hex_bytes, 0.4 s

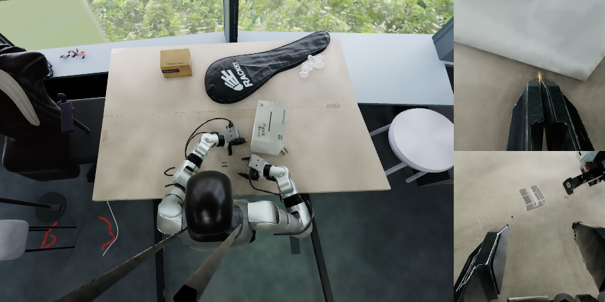R 48 947 250, -85 46 27, 31 0 95, 55. L 59 974 372, 89 44 16, 19 -1 -98, 2. Camera 994, -1 95 32, 100 1 0

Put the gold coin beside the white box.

7FE7FF80180380080051B805807803800800800FFF
